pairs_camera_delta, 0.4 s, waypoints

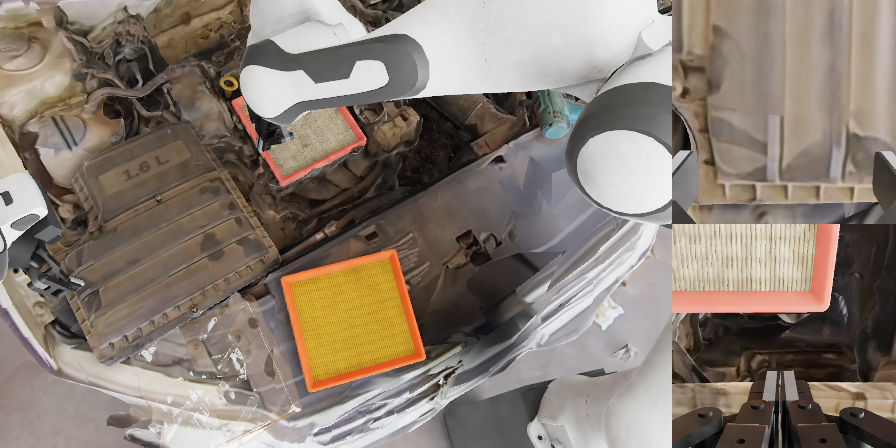R -125 -144 886, -22 52 83, 55 76 -34, 1. L -422 59 795, 15 31 94, 55 76 -33, 85. Camera 896, 0 -40 -92

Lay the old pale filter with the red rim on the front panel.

R: position x=+77 y=-72 z=+24 rotation rx=+0.6 ry=-3.3 rz=+2.3 grip=-1 | L: position x=+111 y=-111 z=+48 rotation rx=+2.4 ry=-0.2 rz=+1.2
